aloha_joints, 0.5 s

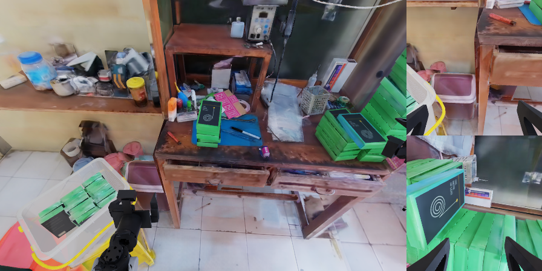R joints 15 -39 -27 117 45 4 39, 558 -503 228, 96 3 -29, 29 4 96, 57. L joints -30 4 3 -126 4 26 0, 453 249 26, 94 0 -34, 0 -100 0, 89. Torso joints -345. Base. Camera 158 58 629, 68 -1 -73, -1 -100 1
[-0.524, 0.066, 0.051, -2.205, 0.077, 0.455, -0.001, 0.99, 0.256, -0.680, -0.468, 2.042, 0.784, 0.077, 0.681, 0.63, -0.345, 0.000, 0.000, 0.000]

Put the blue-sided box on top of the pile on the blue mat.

[-0.524, 0.066, 0.051, -2.205, 0.077, 0.455, -0.001, 0.99, 0.373, -0.561, -0.510, 2.003, 0.831, 0.231, 0.371, 0.63, -0.345, 0.000, 0.000, -0.004]
